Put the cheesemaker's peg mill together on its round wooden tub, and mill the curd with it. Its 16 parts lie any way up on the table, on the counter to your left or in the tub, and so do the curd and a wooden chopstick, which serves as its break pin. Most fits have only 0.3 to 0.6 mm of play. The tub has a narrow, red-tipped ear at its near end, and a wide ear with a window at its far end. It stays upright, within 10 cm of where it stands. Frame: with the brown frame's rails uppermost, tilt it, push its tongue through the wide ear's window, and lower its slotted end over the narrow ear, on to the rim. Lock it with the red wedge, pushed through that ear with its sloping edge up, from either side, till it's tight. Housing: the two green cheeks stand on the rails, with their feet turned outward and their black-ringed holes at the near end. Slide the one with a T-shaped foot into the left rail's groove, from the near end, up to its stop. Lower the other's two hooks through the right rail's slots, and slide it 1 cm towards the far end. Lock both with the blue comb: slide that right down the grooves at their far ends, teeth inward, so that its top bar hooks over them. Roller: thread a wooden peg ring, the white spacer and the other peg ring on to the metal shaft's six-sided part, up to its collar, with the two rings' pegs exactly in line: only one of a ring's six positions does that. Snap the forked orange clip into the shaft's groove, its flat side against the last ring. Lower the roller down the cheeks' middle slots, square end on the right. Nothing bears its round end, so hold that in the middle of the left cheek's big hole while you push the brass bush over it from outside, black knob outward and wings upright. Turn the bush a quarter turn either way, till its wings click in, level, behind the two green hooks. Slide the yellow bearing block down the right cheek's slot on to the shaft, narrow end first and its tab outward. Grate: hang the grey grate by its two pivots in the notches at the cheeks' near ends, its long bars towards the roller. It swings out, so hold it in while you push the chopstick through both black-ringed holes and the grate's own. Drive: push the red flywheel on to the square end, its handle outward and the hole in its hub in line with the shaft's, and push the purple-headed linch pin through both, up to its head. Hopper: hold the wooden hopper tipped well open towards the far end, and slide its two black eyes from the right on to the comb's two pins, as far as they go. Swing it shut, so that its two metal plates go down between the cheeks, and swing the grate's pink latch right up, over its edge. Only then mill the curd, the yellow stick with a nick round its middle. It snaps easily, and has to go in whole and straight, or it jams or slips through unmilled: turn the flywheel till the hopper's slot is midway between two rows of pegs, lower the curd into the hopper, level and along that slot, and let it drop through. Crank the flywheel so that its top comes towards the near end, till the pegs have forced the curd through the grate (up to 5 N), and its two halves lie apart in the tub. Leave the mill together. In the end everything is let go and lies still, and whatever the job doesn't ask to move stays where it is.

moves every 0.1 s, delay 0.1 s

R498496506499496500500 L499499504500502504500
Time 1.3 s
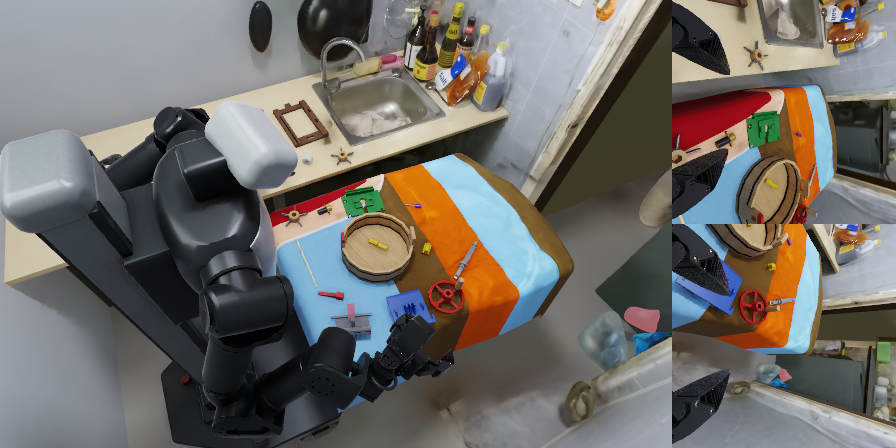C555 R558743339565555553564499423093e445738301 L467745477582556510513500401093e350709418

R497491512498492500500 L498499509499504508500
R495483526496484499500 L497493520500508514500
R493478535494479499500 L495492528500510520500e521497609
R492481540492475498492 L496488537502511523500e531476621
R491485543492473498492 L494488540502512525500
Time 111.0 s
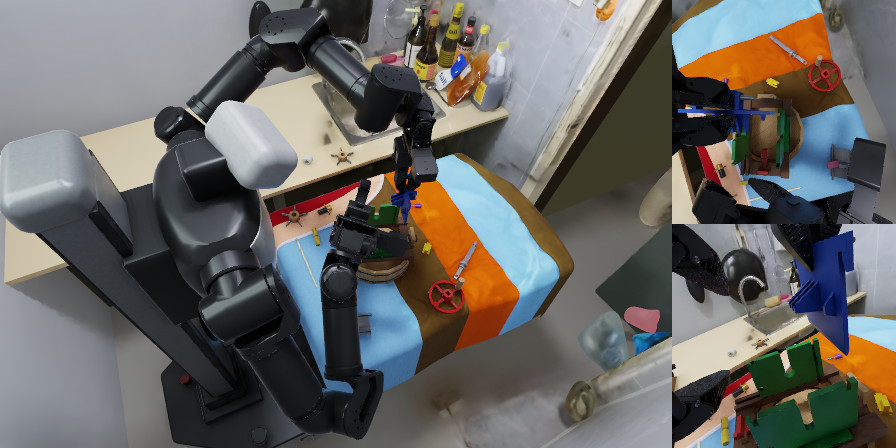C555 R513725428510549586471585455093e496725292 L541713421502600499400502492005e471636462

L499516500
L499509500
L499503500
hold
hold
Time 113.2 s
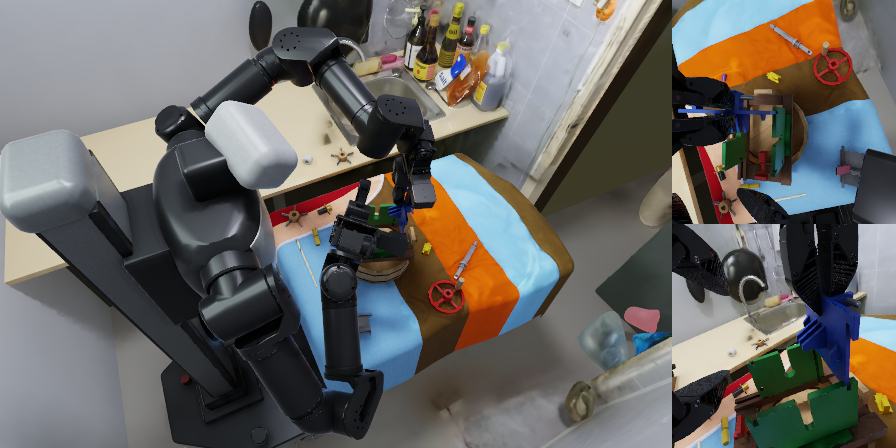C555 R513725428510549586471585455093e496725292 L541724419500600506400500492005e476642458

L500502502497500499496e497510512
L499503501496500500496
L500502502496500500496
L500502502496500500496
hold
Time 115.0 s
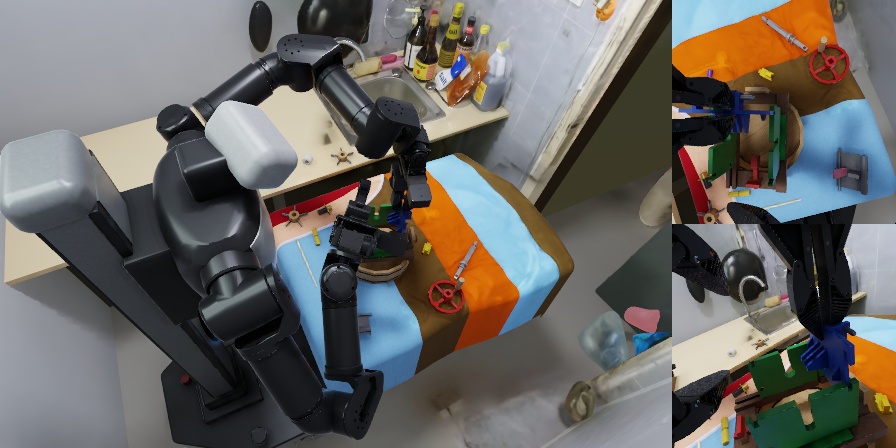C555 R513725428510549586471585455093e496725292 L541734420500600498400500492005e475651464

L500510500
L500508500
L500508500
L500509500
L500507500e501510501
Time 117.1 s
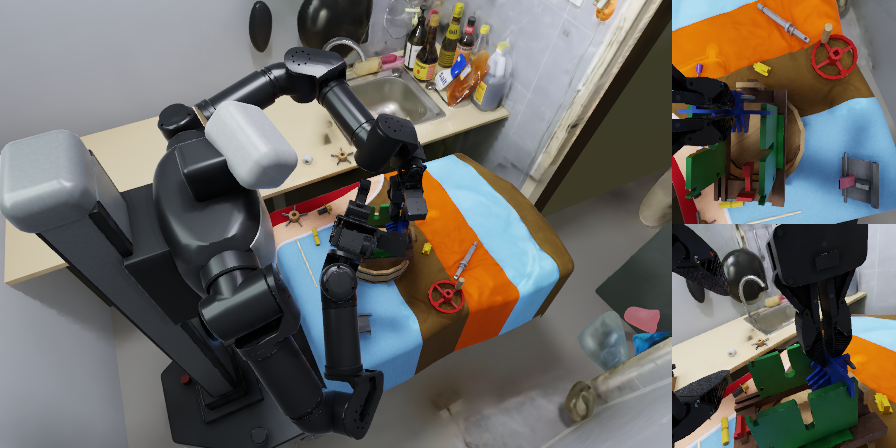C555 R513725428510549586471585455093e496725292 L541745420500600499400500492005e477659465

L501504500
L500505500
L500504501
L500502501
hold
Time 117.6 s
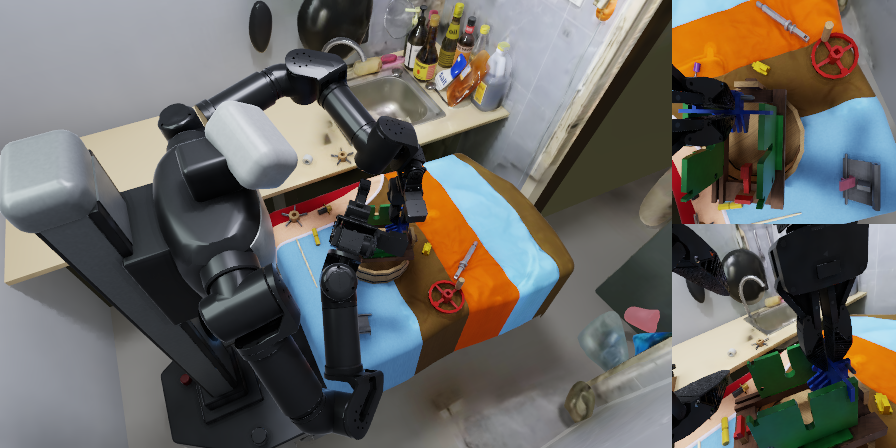C555 R513725428510549586471585455093e496725292 L541747420500600499400500492005e477660465

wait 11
L500502500501500500514
L500502500501500500509
L500500500500500500506
hold
hold
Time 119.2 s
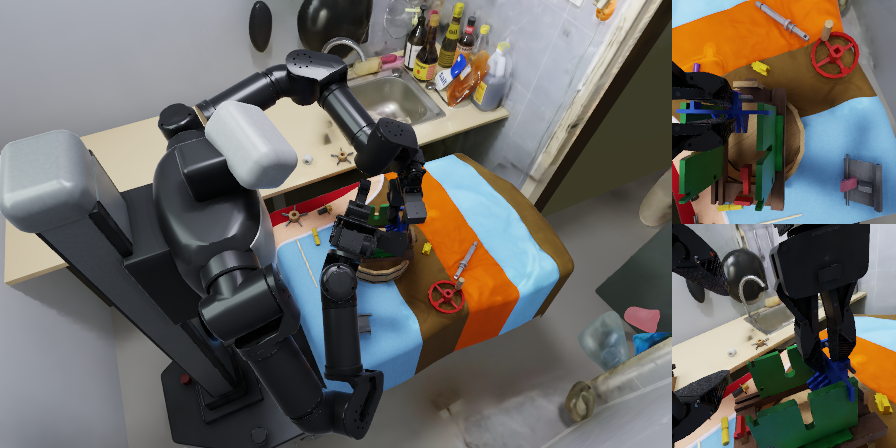C555 R513725428510549586471585455093e496725292 L541747420500600499400500492014e477660464

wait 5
R499500492501500497500
R499500483502500493500
R497502465502500487500
R495503452503501483500
R493505443503501480500e474438426
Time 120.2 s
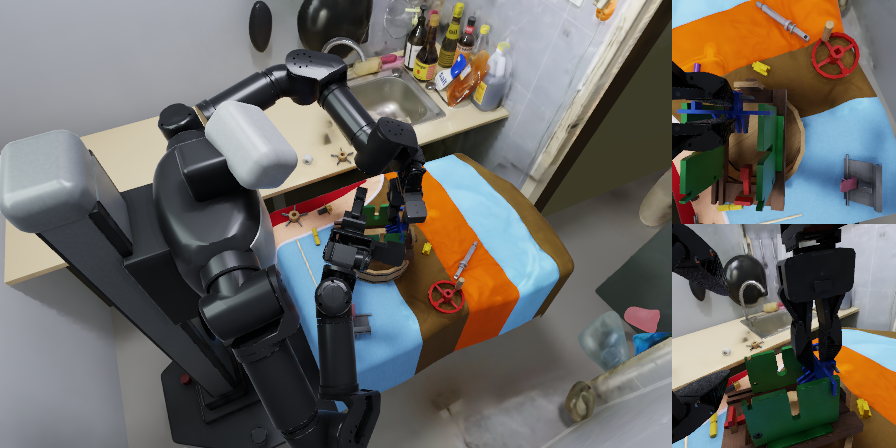C555 R513724419518543588484590459093e493716279 L541747420500600499400500492014e477660465

R491507440502500478500e482414433
R492510439502501476500 L500494500
R491511440502501476500 L500488500
R489516445500501477492 L500479501
R491519449499503477492 L499474503
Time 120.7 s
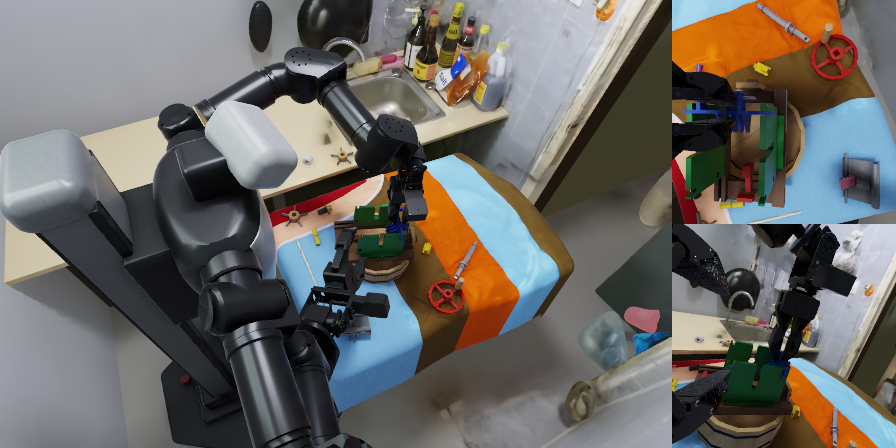C555 R513722390537521590527591468092e490678254 L541744421500600499400500492014e476658465

R497520451500505476493 L494481520502498500500
R500519453501506476500 L488490535503497500500
R505518456500508476490 L483501544504496501514e481499526
R508517458499509476491 L483505544504496501514e481501525
R512517461497511476484 L482509541503497502524
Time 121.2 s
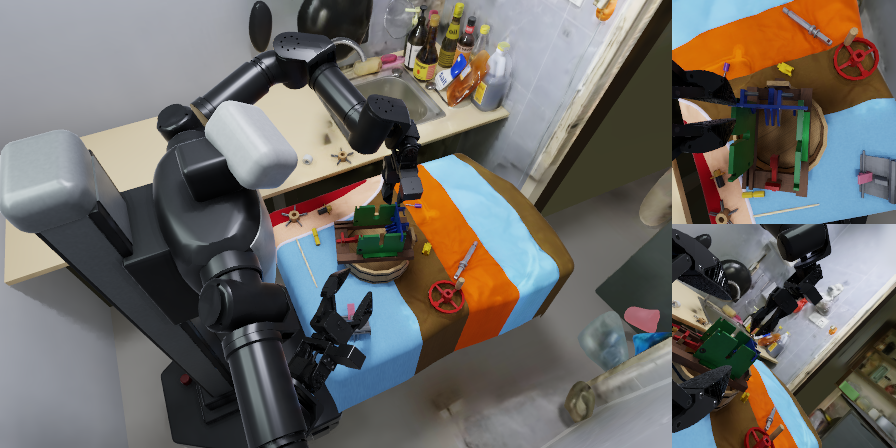C555 R514727367551498586562570465082e482682252 L537738434500600503401500488020e470654473

R515518463496512476488 L483509542503497502518
R521519468493514477484 L483510544503496501525
R525520472490516478488 L482511546504496501518
R531519480485516482484 L480513550504496502526
R535522487481516486488e473515504 L479515553504496502518
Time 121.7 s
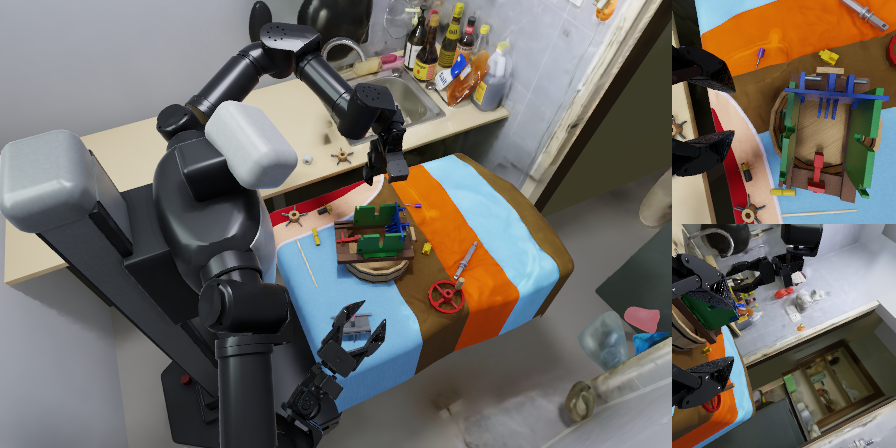C555 R523737351566484573573536442060e467696253 L528742456497600508402499482052e460654483

R536520497479514491492e483504501 L478517554504496501526
R537520502477514495500 L478518553504496501518
R536514513476510498500 L477519553504495502512
R534514519475508501500 L478520553505495502505
R532511525475505503500 L479521553505495501500
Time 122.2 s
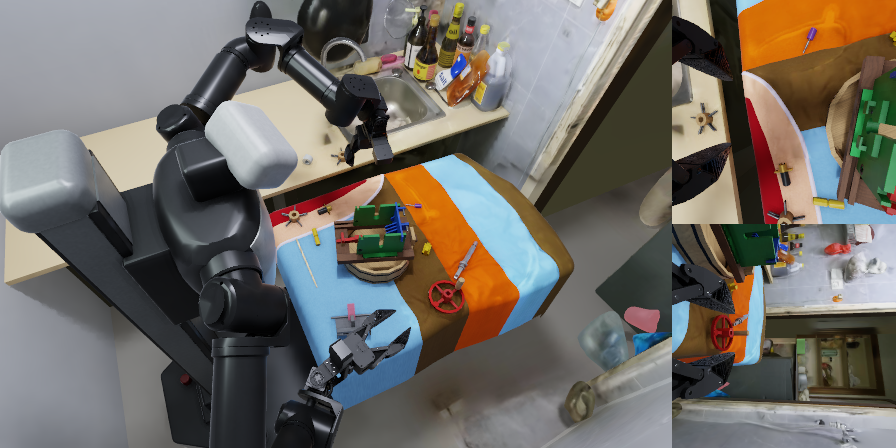C555 R542751352581507559559497419051e464698254 L518750482495599515403498475080e448656492

R532509529476504505500 L479522552504496501500
R532506534476502505500e519521513 L478524552504496501500
R530504534479501505500e517536523 L478526552504495501500
R522498526487500503500 L485517531502497501500
R524497530488499503500 L486516528502497501500
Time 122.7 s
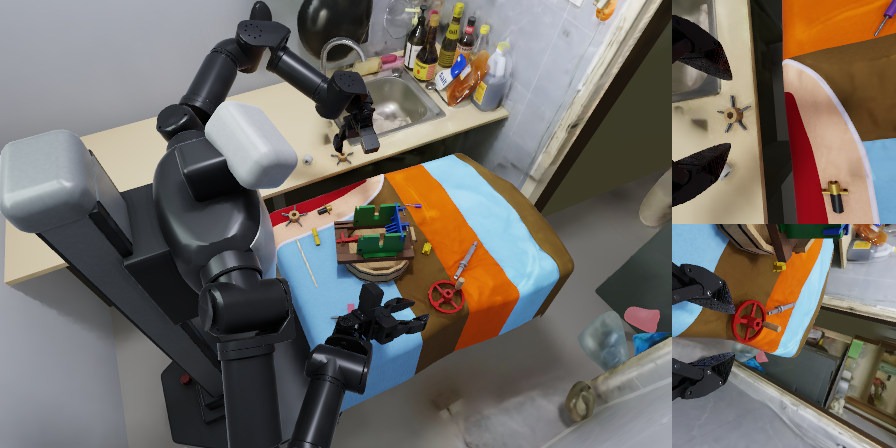C555 R556761364581540543556468424051e475705259 L509761507493598521405500468081e439661497

R516503522490499503500 L494510517
R523498531489499503500 L487517526502497501500
R516504520489500504500 L493511517
R522496532491499503500 L490511517
R524508533485498505500 L494509514502499501500
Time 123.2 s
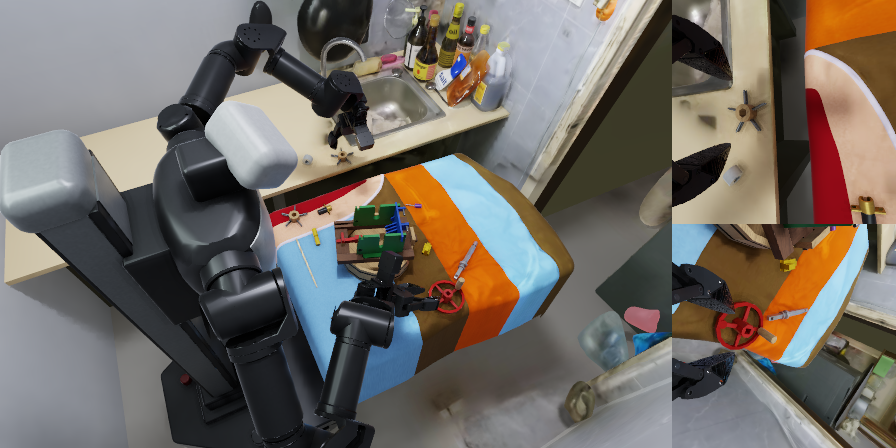C555 R564765375576555533560456433051e488719278 L505766516492597523406500466081e436663498

R528506542485497505500 L494507511
R529504542486498505500 L497504504
R527506541486498506500
R525507540486498506500
R520504531489498504500
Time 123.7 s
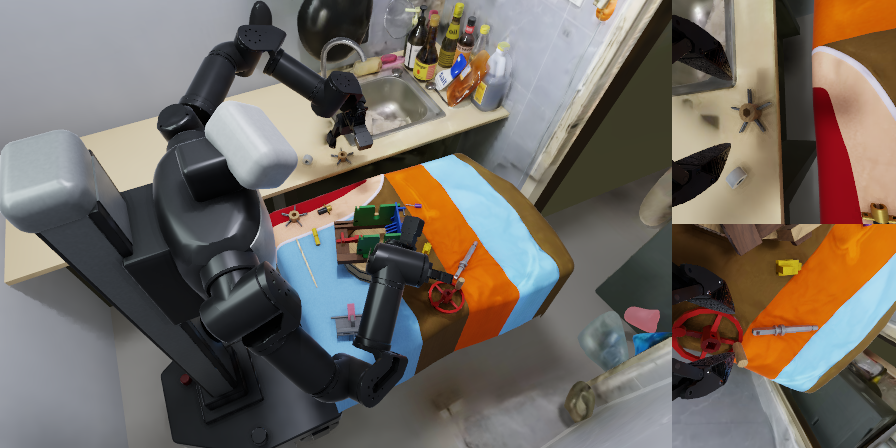C555 R576771392568571518569448449051e506724310 L504768519491597524406500465081e436664498

R515502523492498502500
R509502510495499501500e514485516
R503500503e508492504
R502499498
hold
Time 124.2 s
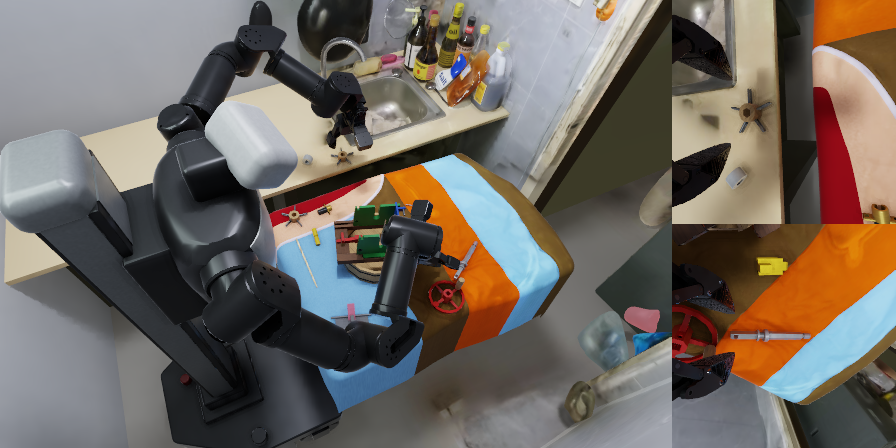C555 R581773400565575512571446456051e514717324 L504768520491597524406500465081e436664498

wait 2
R503502500503501503500
R506503501505501507500
R514504499510502514488
R520505500514502519488e523469482
R524504496513503520485e523467484
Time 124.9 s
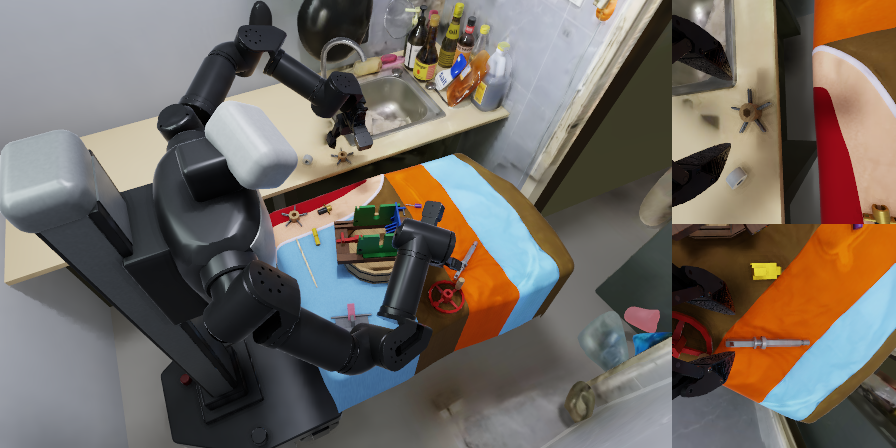C555 R582775402551583521579464451046e517713322 L504768520491597524406500465081e436664498

R523505494512503519490
R518507499509502513494
R515511498504502507500
R508514504502500503500
R506515505
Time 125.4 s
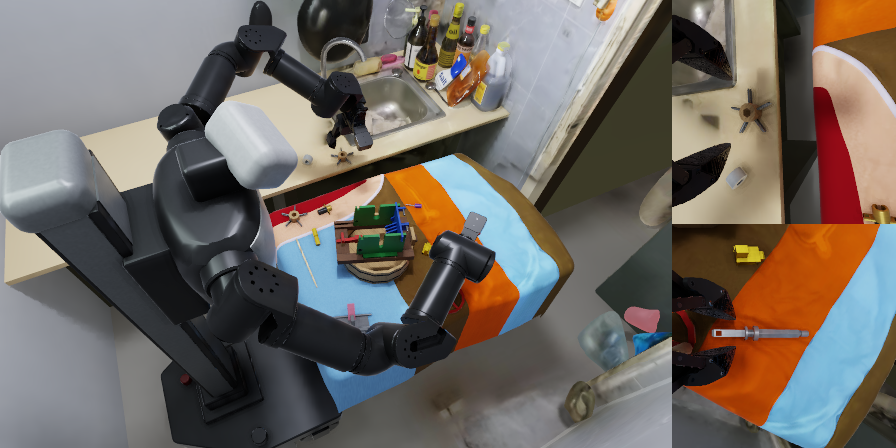C555 R591779402531589535583493444034e524703319 L504768520491597524406500465081e436664498

R503513504
R502509504
R502504503
hold
R500500501500500500466
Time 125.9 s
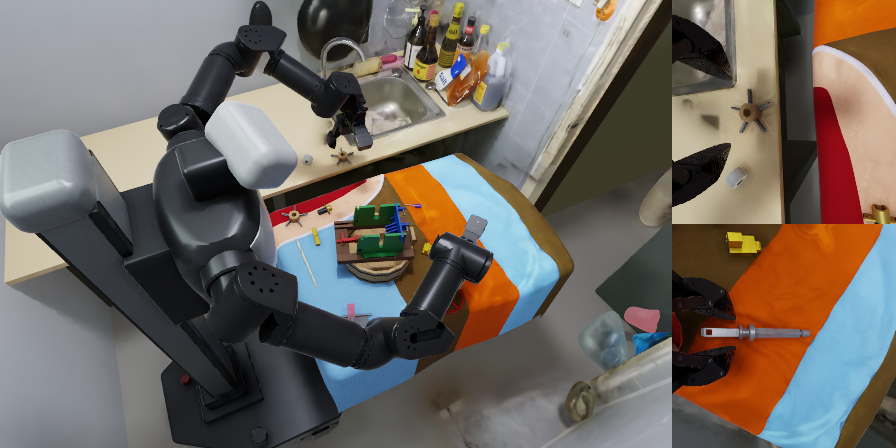C555 R592784403531589535583493444034e524703322 L504768520491597524406500465081e436664498

R500500501500500500466
R500500501500500500476
R500500500500500500490
R500500500500500500490
R500500500500500500490
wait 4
L499507501500500500486
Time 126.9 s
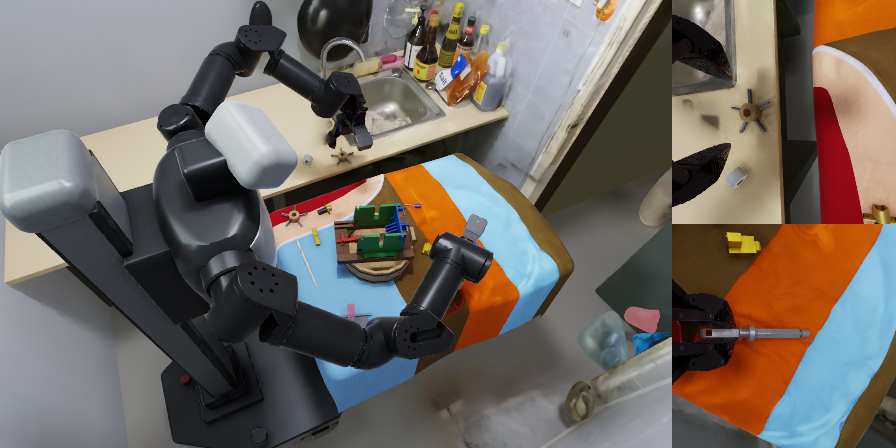C555 R592784404531589535583493444011e524703322 L504768520491597524406500465081e436664498

L498514503500500499486
L496521504499500500478
L496523505499500500484
L498520505500500500490
L499517502
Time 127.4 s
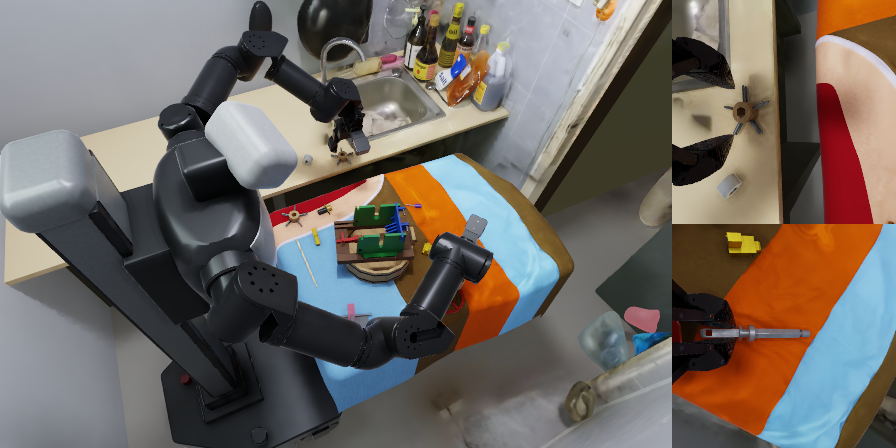C555 R592784404531589535583493444011e524703322 L503775522491597525406501465060e437667498

L500515501
L499514502
L499511502
L500508501
L501504499
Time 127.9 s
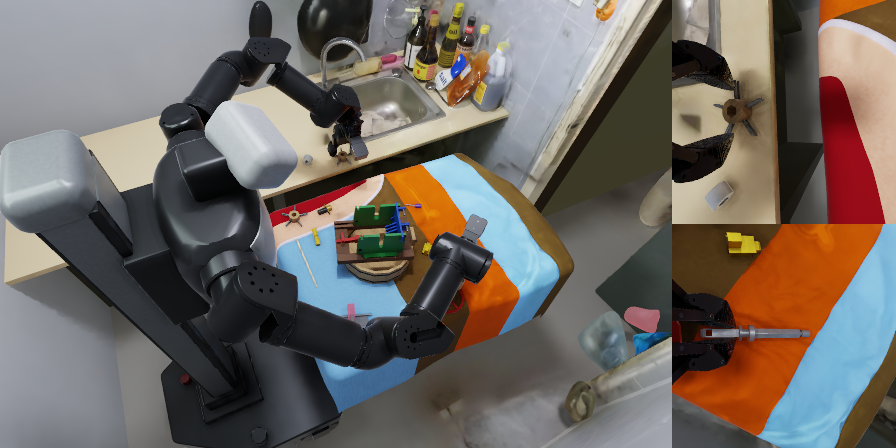C555 R592784404531589535583493444011e524703322 L502783524491596525406500465057e439671497

L501501498
L502500498499500500460
L502500498499500500460
L501499499500500500460
L499501498500500500467
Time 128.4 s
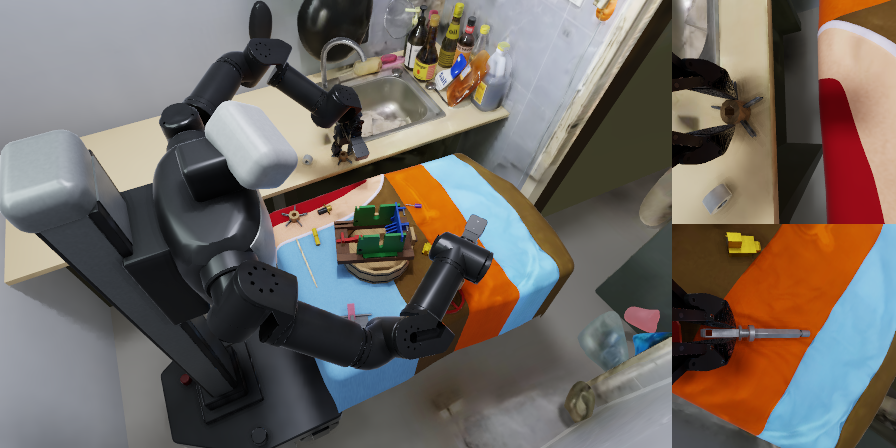C555 R592784404531589535583493444011e524703322 L502784524491596525407501464034e439672497

L499501498499500500467
L499501498499501500467
L499501498
L499501498
hold
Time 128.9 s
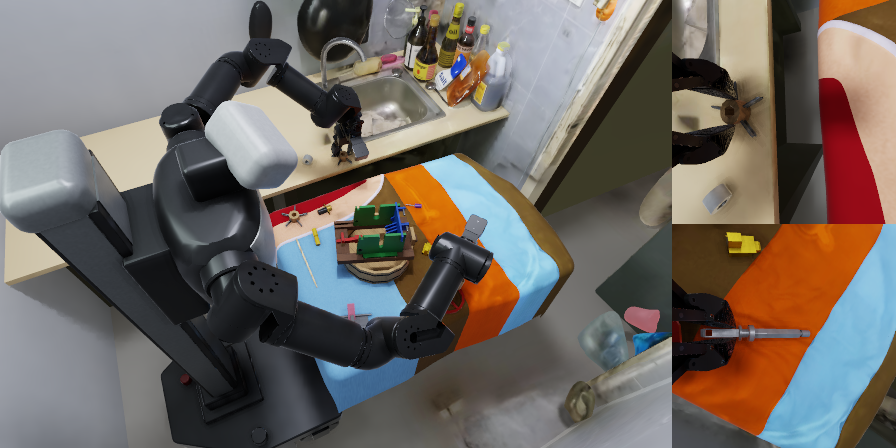C555 R592784404531589535583493444011e524703322 L502784524492597525406501465034e439671497

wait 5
R500494500 L500495499
R500489500 L500489499
R500476500 L502476500
R500467500 L504465501
R495459507505500497490 L506456498500503499490
R488457513508500494490 L505451494498506499490
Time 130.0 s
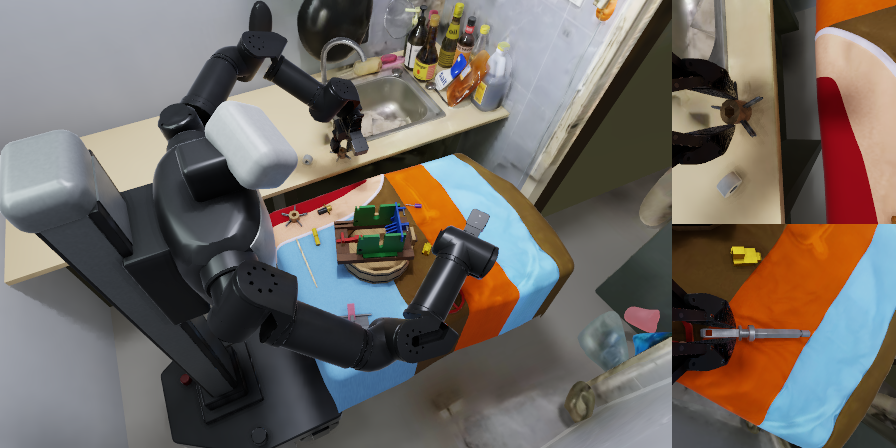C555 R591777402530589534583493444011e525701321 L501777522490597523406499466034e436668498

R478456520512500493490 L507444489496509498490
R472455524514501492490 L507439487495511498490
R469457524515501491490 L509437485495512498490
R467461524516500491490 L509438484495512498490
R467465522515499491490 L511438482494514497490
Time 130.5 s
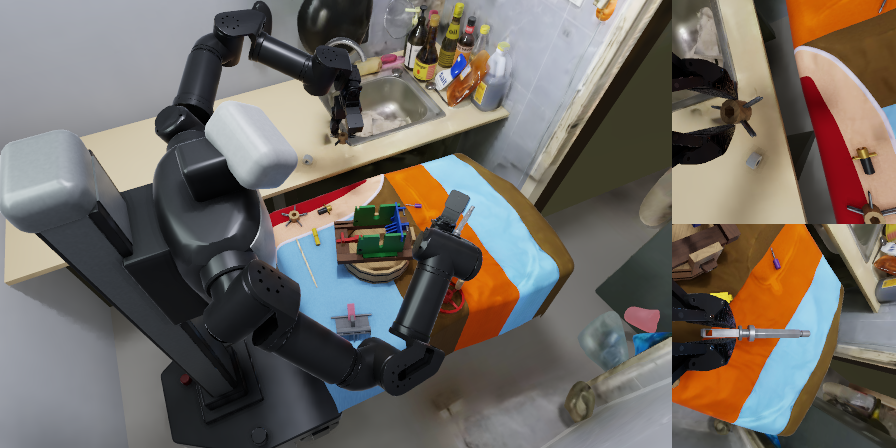C555 R579752413544574552581493441011e518710311 L502748513493599515401495486034e425657500

R467468521514499492490 L511438480494514497490
R467471521514499492490 L512438479494515497490
R468473520514499492490 L513439478494515496490
R466476519514498492490 L513440478495515496490
R465478520513498492490 L513441476495516496490
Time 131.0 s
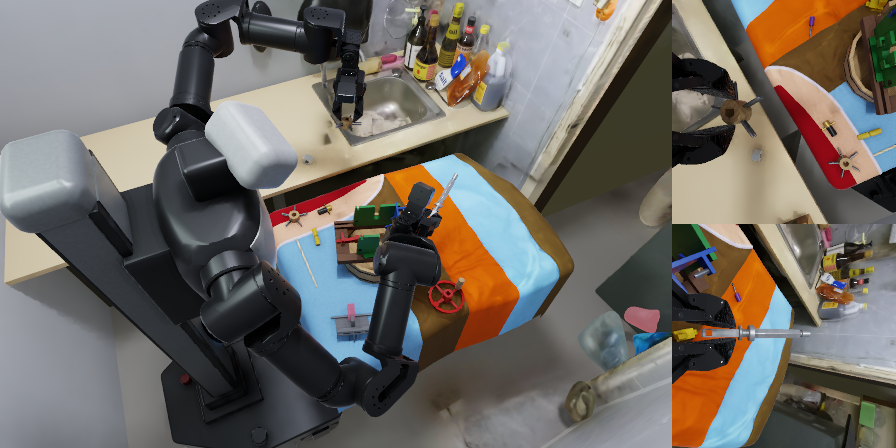C555 R565735424553550568580495441011e508720304 L505720500497600504401497515034e421650499

R460480522514497492490 L515442473496517495490
R457479525516496491490 L515443472496518495490e510475491
R450483526518494491490e465521494 L516446468497519495490e514472488
R447485527519494491490e462522497 L516449469499519495490
R443491528520493492490 L515457468499519495490
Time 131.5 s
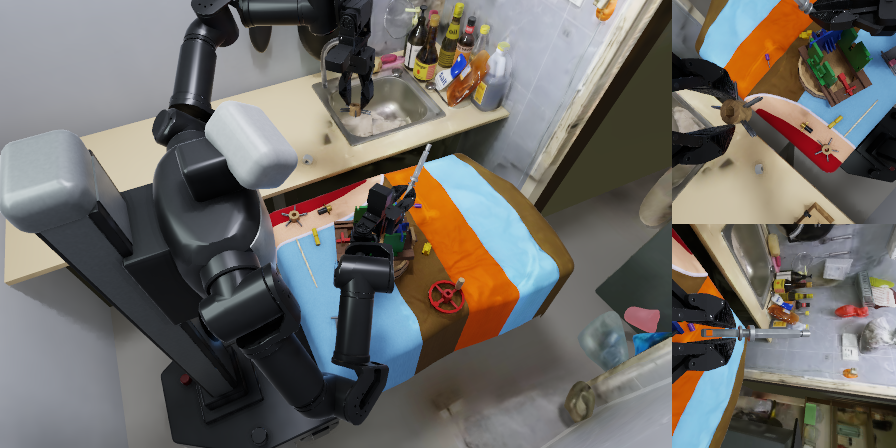C555 R549722435556520580582496443011e497728300 L510696485502600495410504544034e425641496

R442494528520493492490 L516462467500518495490
R446506525518493493490 L517470466501518496490e519478484
R448510524518493494490 L518475463501519496490e521477481
R463515518512495496490e473513520 L517488467503517496490
R474514513507497498490e480509516 L516498470503515496490
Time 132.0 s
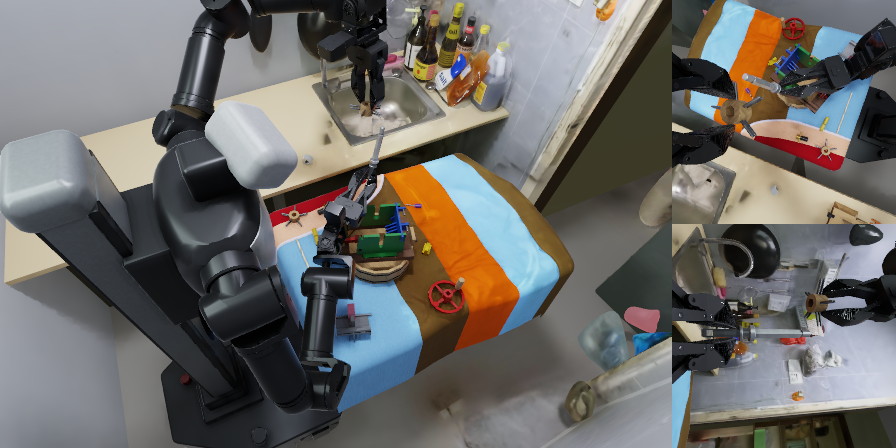C555 R520717448546477586588502453011e480737306 L518680465506600493434510575034e436631489

R490506505504499499490 L510506479502509498490
R496504502 L505508489500504499490
L502505496e499494496
L502500499e498492496
L502497502
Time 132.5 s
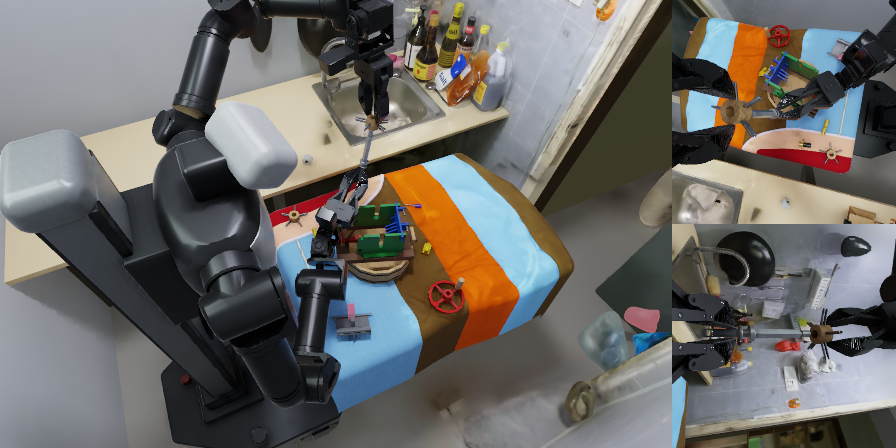C555 R516720450544473586589503455011e476739309 L521683457507599493445510583034e440629486

L503497502
L503497501
L503497501
L502497501
L502497501
L502497501
L502498501
L502498501
L502498501
L502498501
L501498501
L501498501
L501498501
L501498501
L501498500
L501498500
L501498501
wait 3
L500502500
L499505500
